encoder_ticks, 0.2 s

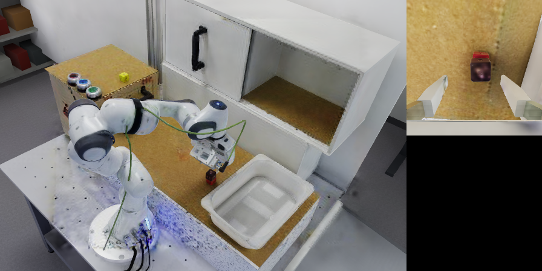R joints -11 -38 -17 -154 -11 116 21, 295 -163 104, -1 2 -100, 11 -99 -2, 80. Camera -554 -832 1205, 58 49 -65, 68 -73 6
1922,1616,1857,295,1919,3363,2283,80

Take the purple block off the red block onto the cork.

1922,1622,1852,302,1907,3369,2273,80
